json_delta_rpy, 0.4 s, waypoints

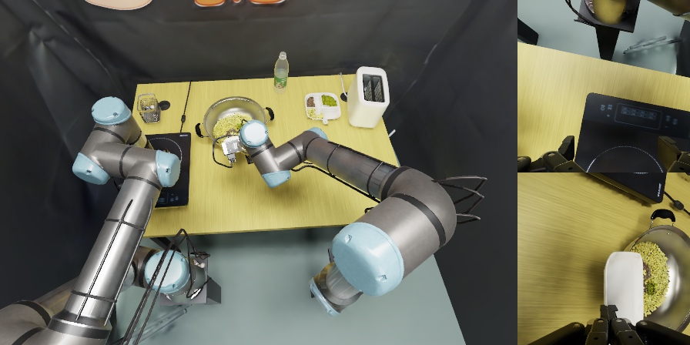R 429 63 184, 42 10 -90, 88 20 43, 3. L 300 361 270, 0 0 -100, -20 98 0, 87. Camera -149 46 1096, 46 -2 -89, -6 -100 0

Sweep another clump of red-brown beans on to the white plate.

{"right": {"position": {"x": -27.9, "y": -6.2, "z": -12.9}, "rotation": {"roll": 1.5, "pitch": -7.2, "yaw": -0.1}, "grip": 0.00}, "left": {"position": {"x": -0.3, "y": -0.1, "z": -0.1}, "rotation": {"roll": 0.1, "pitch": 0.0, "yaw": 0.7}, "grip": 0.99}}
